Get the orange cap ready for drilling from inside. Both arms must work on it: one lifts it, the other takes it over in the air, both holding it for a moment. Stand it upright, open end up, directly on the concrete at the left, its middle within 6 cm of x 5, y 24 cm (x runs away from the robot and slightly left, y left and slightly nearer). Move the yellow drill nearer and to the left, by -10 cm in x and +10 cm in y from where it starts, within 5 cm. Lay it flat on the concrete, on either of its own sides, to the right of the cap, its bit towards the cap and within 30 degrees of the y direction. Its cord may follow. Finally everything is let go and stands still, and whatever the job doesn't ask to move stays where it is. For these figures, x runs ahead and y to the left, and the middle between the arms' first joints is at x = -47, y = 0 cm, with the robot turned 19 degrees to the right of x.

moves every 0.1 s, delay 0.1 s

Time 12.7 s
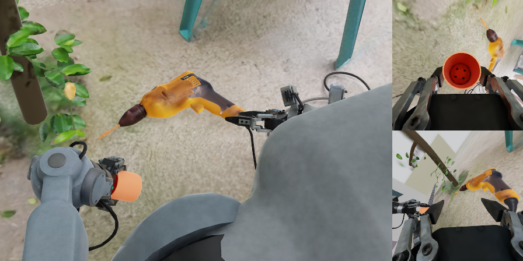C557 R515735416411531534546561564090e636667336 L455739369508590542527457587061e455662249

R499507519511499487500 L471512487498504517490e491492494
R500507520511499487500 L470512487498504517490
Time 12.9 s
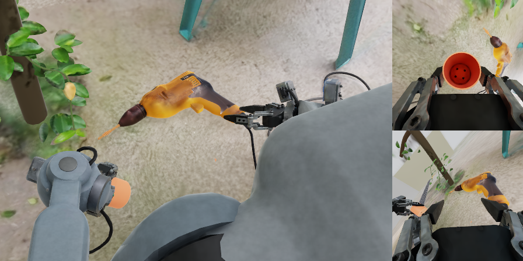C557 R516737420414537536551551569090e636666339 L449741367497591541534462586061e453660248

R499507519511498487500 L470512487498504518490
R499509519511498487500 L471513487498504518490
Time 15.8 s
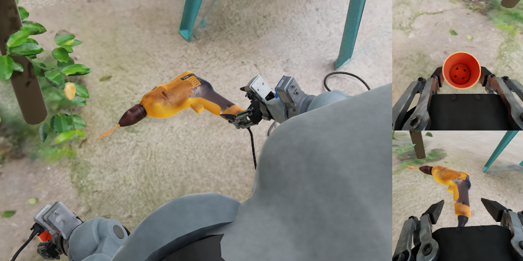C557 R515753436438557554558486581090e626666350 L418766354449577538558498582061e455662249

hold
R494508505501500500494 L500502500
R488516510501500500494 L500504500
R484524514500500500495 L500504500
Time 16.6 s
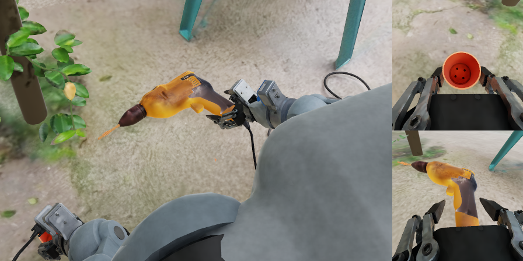C557 R506764443437556554557486581084e607669355 L417768354448577539558498582061e455662250

R495515508 L500502500500500501530
R499509505 L500501500500500501530
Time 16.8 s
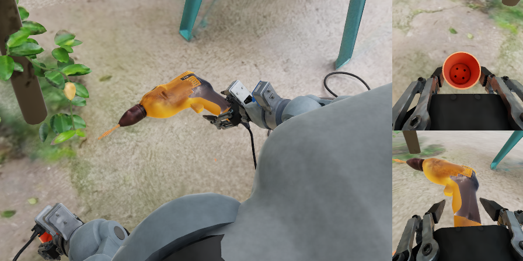C557 R503767444437556554557486581084e602668356 L417768355448576539558498581065e456662250

R503505503500500499460 L501501499499500500525
R501501501500500500460 L500500499500500500508
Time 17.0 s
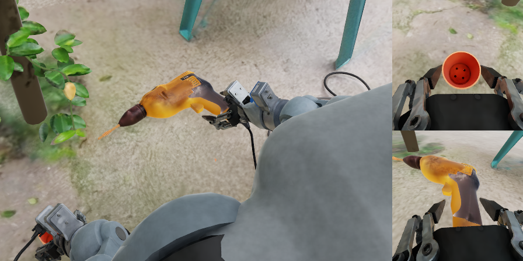C557 R504768445438556554557486581075e601668356 L417768355448576538558499581089e456663250

R500500501500500500460
R500500500500500500460
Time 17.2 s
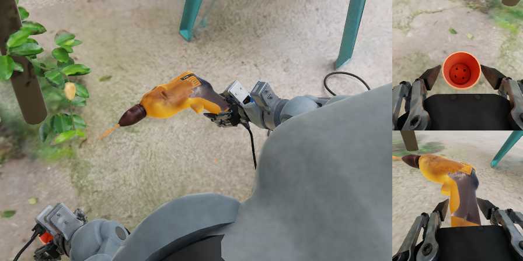C557 R504768445438556554557486581068e600668357 L417768355448576539558498581089e456663250

R500499500500500500460
R500499500500500500460
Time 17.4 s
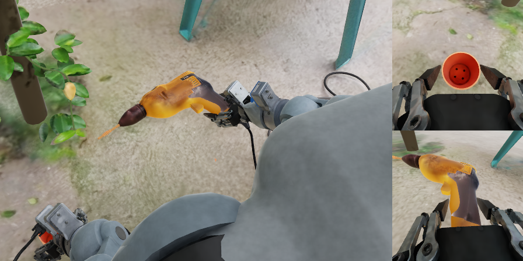C557 R504768445438556554557486581068e600668357 L417768355448576539558498581089e456663250

hold
hold
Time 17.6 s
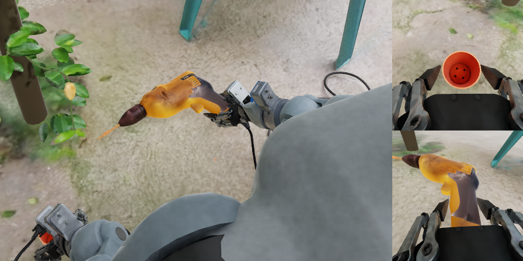C557 R504768445438557554557486581068e601668357 L418768355448576539558498581089e456662250

L502496498
L504491497
L508480494
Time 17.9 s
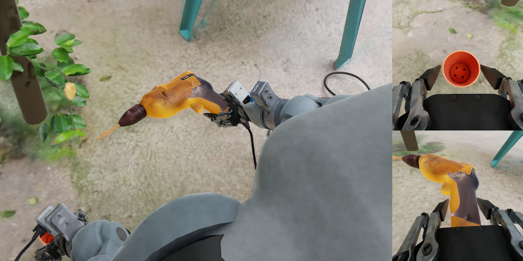C557 R504768445438557554557486581068e601668357 L418766354448576539558498581089e455662249

L512471491
L510479495
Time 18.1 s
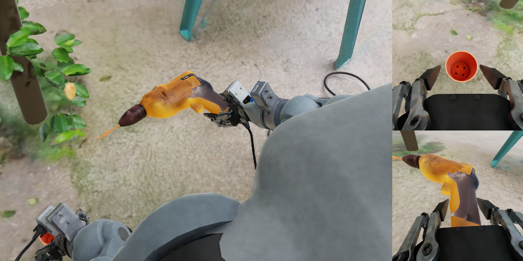C557 R504768445438557554557486581068e601668357 L420761352447576538558499582089e455660246

R499495501500500502490 L511478495
R498490502500500504490 L512472491
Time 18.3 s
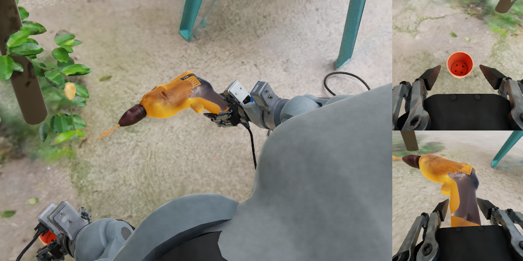C557 R504768445438556554557486581068e601668357 L422758351448576538558498582089e454658243

R497489502501500504490 L511473493
R495481504501500506490e510497504 L514471494e501493485
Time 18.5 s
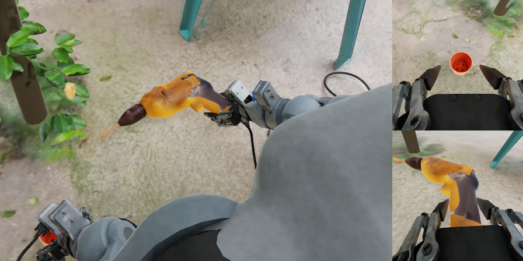C557 R504767445436555554557487581068e603668356 L424752349448576539558498582089e453656240

R493473506501500508490e513496505 L515467491e501491483
R489467503503499509490 L513471494
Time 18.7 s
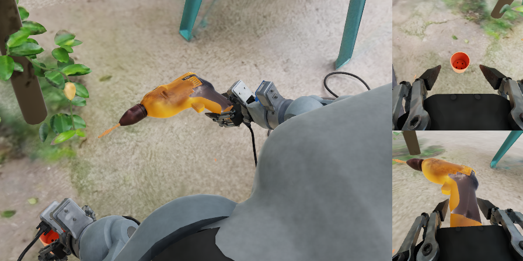C557 R507766444436555553558489581068e605668357 L427746347448576538558499582089e453654237

R483463499503499511490 L509480496
R481470485502498509490 L504491497
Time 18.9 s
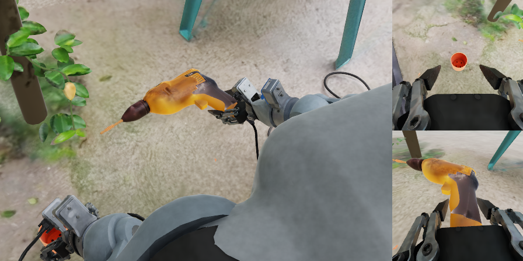C557 R506762443433551553558491581068e609668356 L429742346448576539558498581089e453653235

R484477478502498506490 L501497499
R485483471502498504490
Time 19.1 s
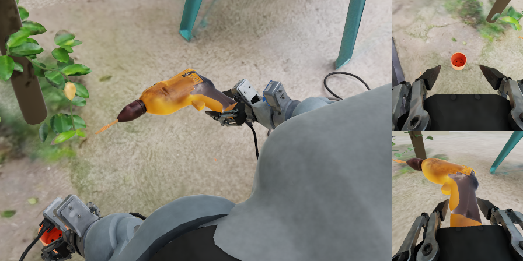C557 R505760438431550553557492582068e612668354 L430741346448576539558498581089e453653235

R482484467502498504490
R483484476502498504490
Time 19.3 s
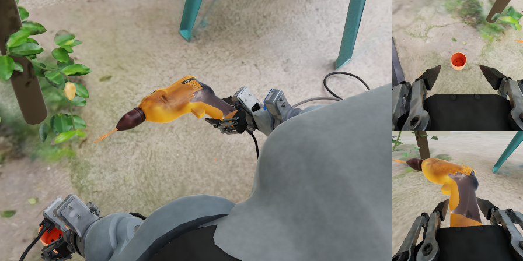C557 R504760431431550552556492582068e615669351 L430741346448576539558498581089e453653235

R483484477501498504490
R485484475502498504490
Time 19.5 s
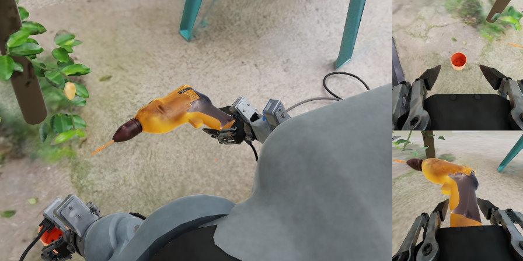C557 R503760426430550551555492583068e617670348 L430741346448576539558498581089e453653235

R486484479502499504490
R484485477501498504490
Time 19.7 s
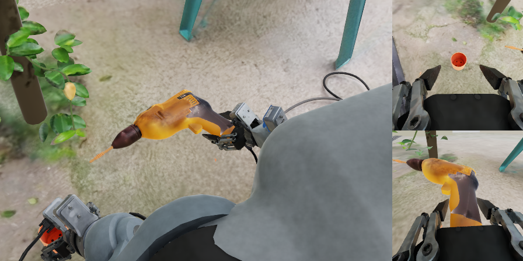C557 R503760420429550550554492584068e619670346 L430741346448576539558498581089e453653235

R485483478502499504490
R486485483502499504490
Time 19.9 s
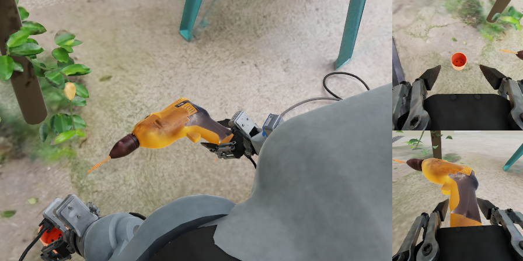C557 R502759415429549551554491584068e621670344 L429741346448576539558498581089e453653235

R486488487501498503490
R489490497501499502490
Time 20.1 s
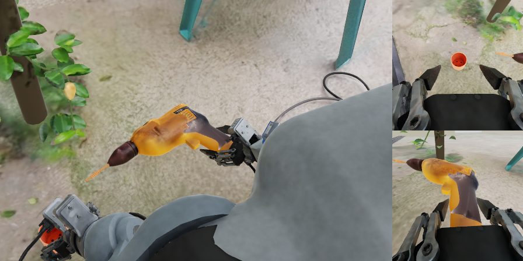C557 R501761411428550549552492585068e621670343 L429741346448576539558498581089e453653235

R490490504
R492493506502501501490
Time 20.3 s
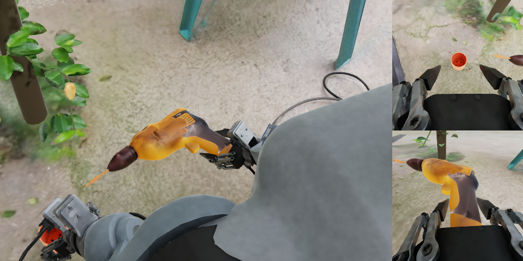C557 R502761411429550549552492585068e621671343 L429741346448576539558498581089e453653235

R492494505
R491495505502500501490
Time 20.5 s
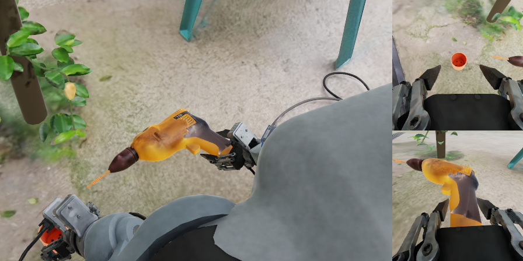C557 R502763410430552549553490585068e621671343 L429741346448576539558498581089e453653235

R491495505502500501490
R491494505502500501490
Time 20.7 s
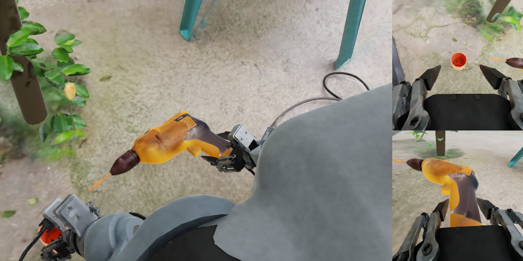C557 R502765410431553549552489585068e620671343 L429741346448576539558498581089e453653235

R491493506502501501490
R491493507502501501490
